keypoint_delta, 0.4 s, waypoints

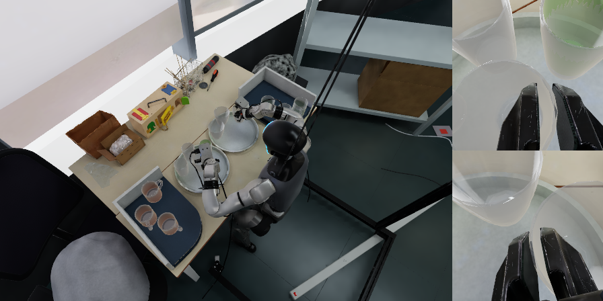R 48 1077 885, -62 64 44, 43 -19 88, 8. L -112 1074 623, -30 64 70, 94 7 34, 10. Camera 1164, 0 85 52, 100 0 0

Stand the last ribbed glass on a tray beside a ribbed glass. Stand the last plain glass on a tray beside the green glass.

R500487500495501490505497510 L499483500515503502494502496
